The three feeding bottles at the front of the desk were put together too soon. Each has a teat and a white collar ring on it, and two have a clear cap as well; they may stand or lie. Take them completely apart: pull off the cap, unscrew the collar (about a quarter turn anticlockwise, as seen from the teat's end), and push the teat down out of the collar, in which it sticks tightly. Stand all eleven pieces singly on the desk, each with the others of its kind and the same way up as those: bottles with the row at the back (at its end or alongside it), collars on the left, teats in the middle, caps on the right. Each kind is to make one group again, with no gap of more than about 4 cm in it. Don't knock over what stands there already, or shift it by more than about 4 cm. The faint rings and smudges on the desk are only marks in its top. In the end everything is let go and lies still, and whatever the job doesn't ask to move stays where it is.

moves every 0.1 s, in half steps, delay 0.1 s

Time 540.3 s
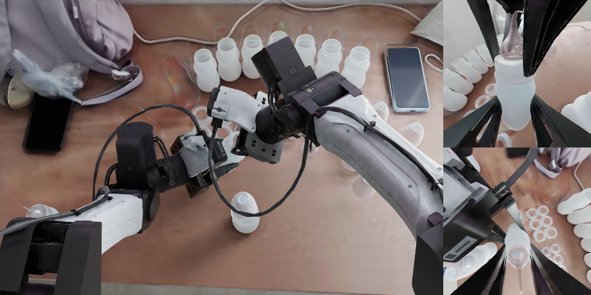C564 R486674335444582513523500597037 L484689335582538543539519410045

R496494501522448498490 L501494504494526502490
R498484507532428497490 L502484514498536499490
R498484509543414496490 L501484516498542499490
R498486509548404499490 L500488515499544498490
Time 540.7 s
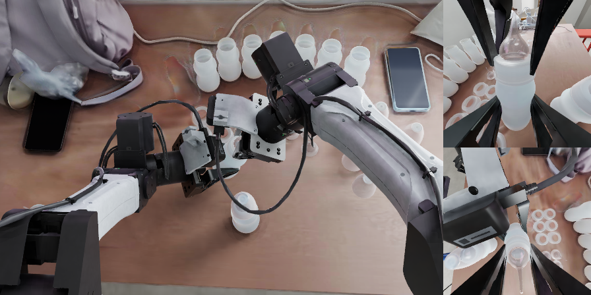C564 R486674333443582502498496600037 L484690333587544523523506403045

R498486509549402498490 L499488517506544498490
R499486511552404499490 L499490519507544496490
R500488513546416501490 L500492521512538497490
R502490514542430500490 L502494522515532494490
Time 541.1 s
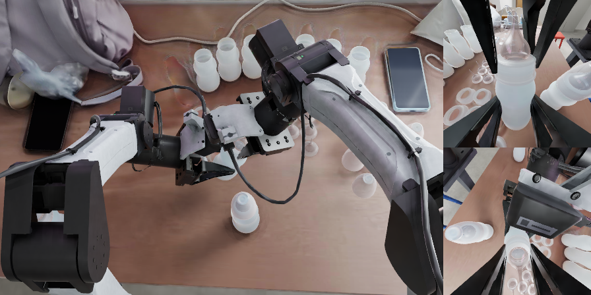C564 R486673333446583490452479585037 L483689332589546497499497400045

R504482513530452502490 L501496518517520493490
R507476510521472500490 L503496516517510493490
R511466509513484500490 L503496512510504493490
R515454508511492501490 L503498510502502493490
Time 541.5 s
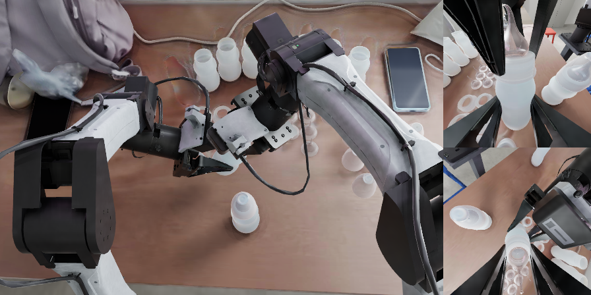C564 R487671332448585488439473575037 L483689334589545495492503400045

R515456508509496502490 L500498508
R510458507507498504490 L501500510
R509466508507498504490 L500502508
R509470508507500504490 L499504504
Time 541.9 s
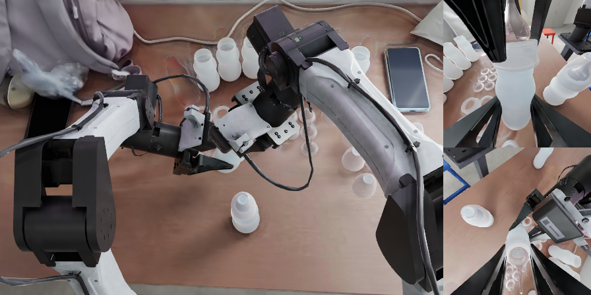C564 R488669332449585487438474574037 L484688335590544494491505401045

R505472511507500504490
R506472513509500504490
R506474515509500504490
R506474515509500504490
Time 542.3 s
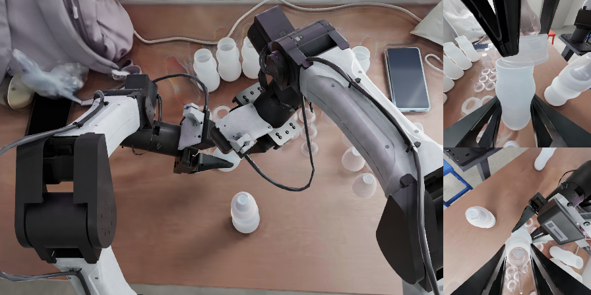C564 R488669331448585487438474574037 L484688335590543495492505400045

R506476513509500502490
R507482508507502502490
R506488507
R505492503
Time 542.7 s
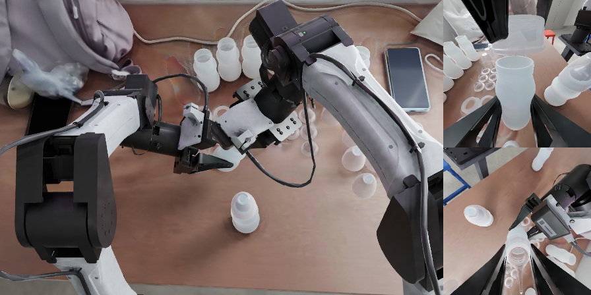C564 R488667333447584489438471573037 L484688335590543495492504400045

R502492499
R501494498
R502496499
hold
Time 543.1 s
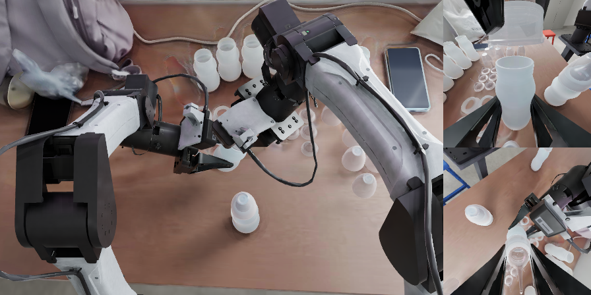C564 R489665333447584490438470573037 L484688335590543495492504400045

R500504500
R500506500
R500506500
R500506500
R502506499
R502506499
R502506499
R502504499
hold
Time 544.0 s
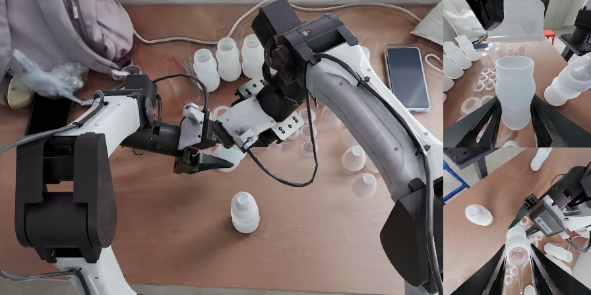C564 R489665333447584490438470573037 L484688335590543495492504400045

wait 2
R503506503496512499490 L475502514502484499490
R506512505493526498490 L450502529501468496490
R513518509487552498490 L419498543498444492490
R518518511482574497490 L403482553499432488490
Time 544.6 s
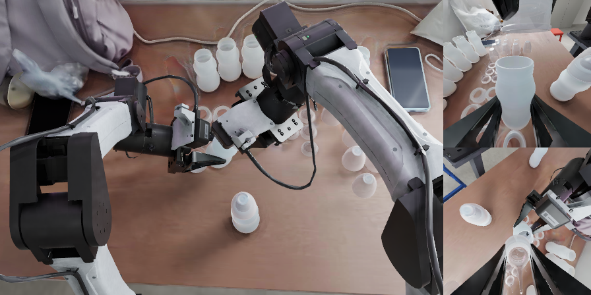C564 R489669335446584497449471581037 L473692343589542516512512402045

R525518514476590497490 L408472556493428483490
R527522513470600496490 L420476555485430477490
R529528514468606497490 L435486557478430473490
R530532516468608497490 L439494562475428472490
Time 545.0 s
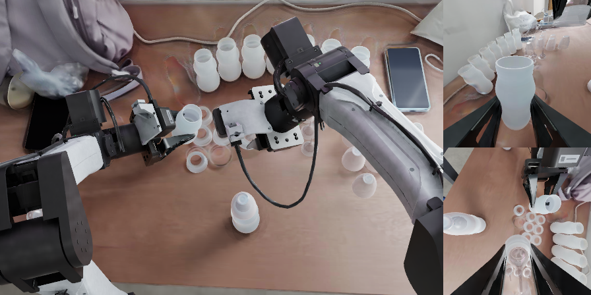C564 R493673338449585514491479597037 L459688357579532552548520415045

R528532517470608498490 L438502581474422470490
R526530517470608498490 L435514598474414468490
R525530514472608498490 L440534607471414467490
R520530513475608499490 L447540611476416467490
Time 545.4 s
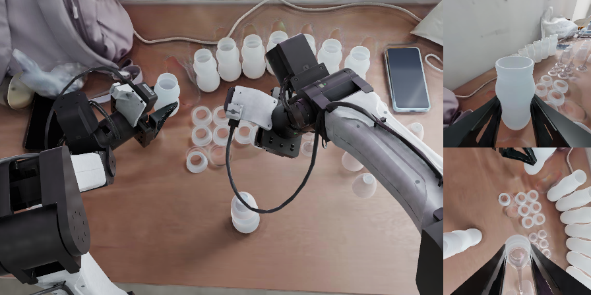C564 R497679341460588525536491593037 L451687371561524576575513436045

R521528515477608499490 L471532608488434474490
R522528519479608498490 L482514609501450481490
R522532519479608498490 L496508601508468485490
R520540519478608496490 L509508593513478488490
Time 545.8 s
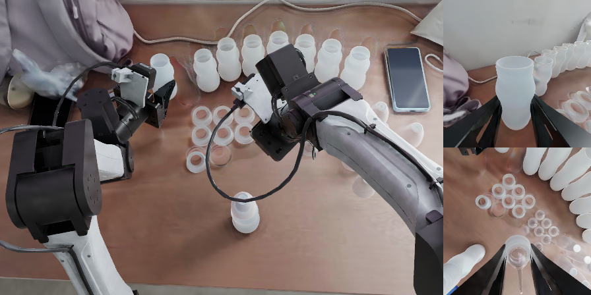C564 R501682342476592532578499563037 L449694386543521588590502456045

R516544520477608494490 L517510578514486490490
R512536526482608495490 L522512567512490492490
R508540529489592497490 L513510544509492495490
R507548529495574497490 L508510527507494496490
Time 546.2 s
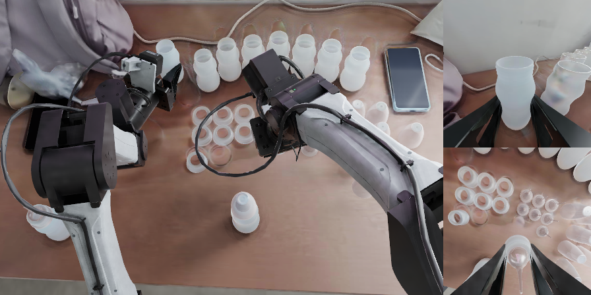C564 R505690344494596526599501517037 L452698397541515590591500459045

R502570522497548497490 L503506516506494498490
R497584520501528498490 L504506513504494501490
R497580511501514498490 L504498513504494501490
R507580494496508493490 L503494512504496501490
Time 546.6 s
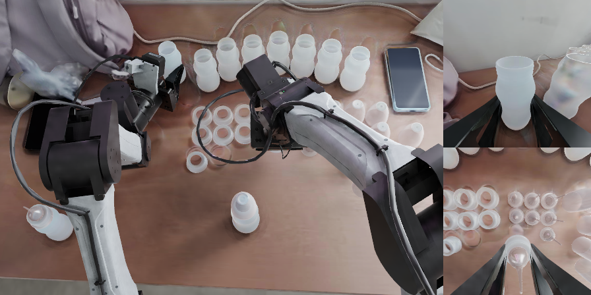C564 R505699347497596528600504498037 L452701397540514590591499459045

R506564492493504492490 L505492511504496501490
R503550495495502491490 L505494509504496501490
R501536498498502492490 L505494509504496501490
R501530498498502492490 L505492509504496501490
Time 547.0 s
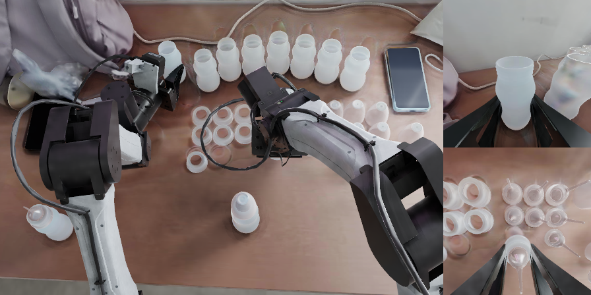C564 R505704347498596527600503497037 L452701398540514591591500460045

R503526495496502493490 L505494509
R501526496496502493490 L504494505
R501526496496502493490 L501494504
R501526496498500492490 L501496502
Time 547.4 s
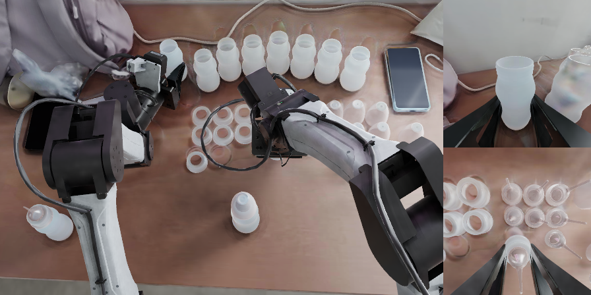C564 R506706347499596526600502496037 L452700399539513591592500461045

R499518498 L501496502
R498508499
hold
hold
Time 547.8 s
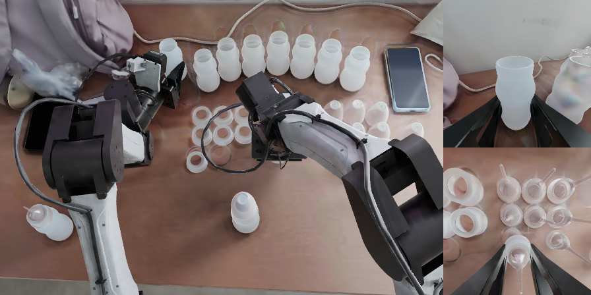C564 R506708346501596526600500496037 L452700399539513591592500461045

hold
hold
hold
R499500498498500501516 L500498500500500500520
R499500498498500501516 L500498500500500500520
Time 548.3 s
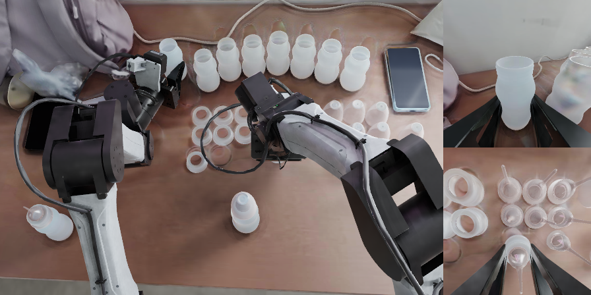C564 R506708347502596527600499496045 L452700399539513591592500461054

R499484498499500502513 L488490474493500504517
R499466498 L477480449487500506500
R499448498 L467460422478500511500
R495430506 L458432414481500514500
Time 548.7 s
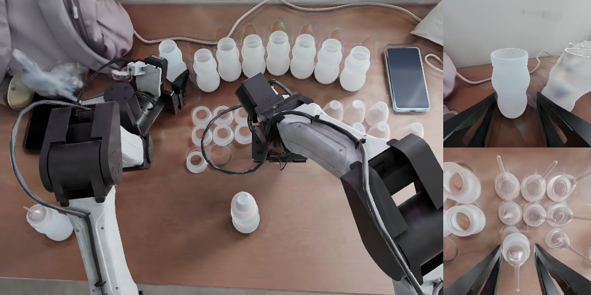C564 R507708344504597523600497496051 L452702392538524589592496461063

R489430518510500507500 L456410413481502520500
R485434521513500509500 L463408411475504522500
R487442520511500509500 L481416401480514523500
R489446518510500507500 L494424393488522522500
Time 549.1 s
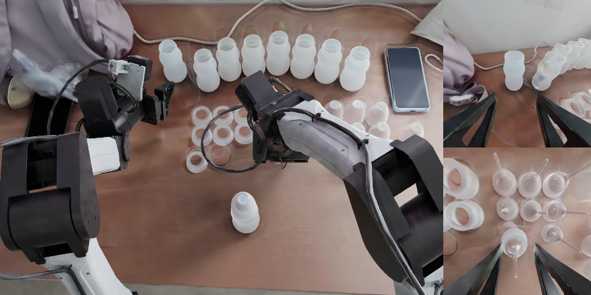C564 R507706344504597522600497496051 L445688375536546581592497461063

R489448518510500507500 L518460376494536516500
R489448518510500507500 L539486362498548513500
R490456515510500507500 L557508352500556508500
R492472509506500505500 L567512351506562505500
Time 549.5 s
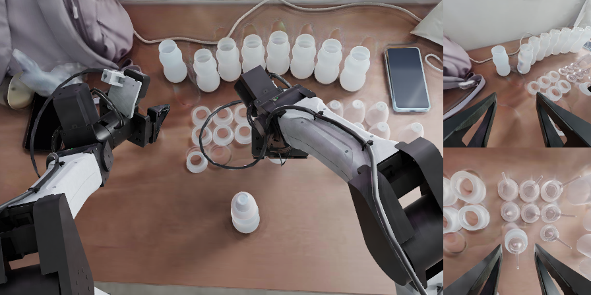C564 R506700346501596527600499496051 L450686354548554569583498444063

R498492501 L573512351509564502500
R499502498 L575512351511564501500
R499504498 L575510351512564499500
R499504498 L574510353514562498500
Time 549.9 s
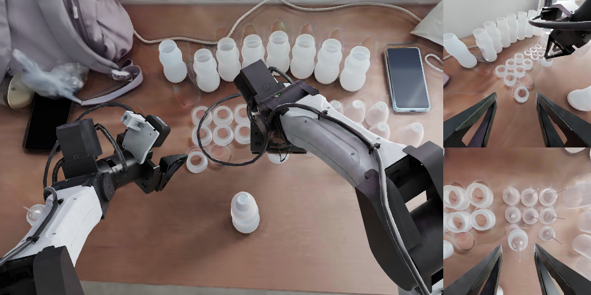C564 R506699347501596527600500496051 L459689334564556553566496425063

R500504500 L575510357516562497500
R500504500 L571510360516560497500
L563506381515554495500
L552504401515544494500
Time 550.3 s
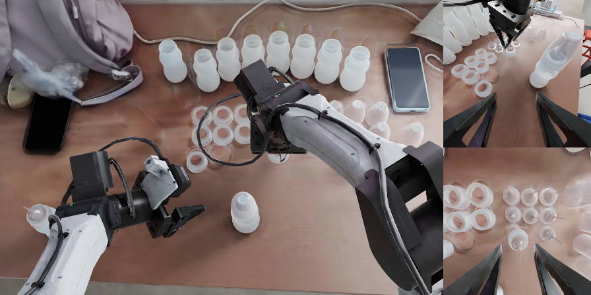C564 R506699346501596527600500496051 L468692312576556533542496409063

L535502435513530494500
R500504500 L521500458508518493500
R500504500 L514498475504510493500
R500504500 L512500476502506491500
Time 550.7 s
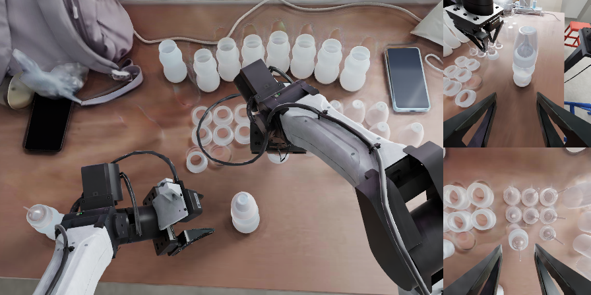C564 R505699347501596527600500496051 L471692307579555528532502405063

R502506499 L512500478500506492500
R502506499 L510500478500504492500
R501506498 L508498483500504494500
R501506498 L505498488
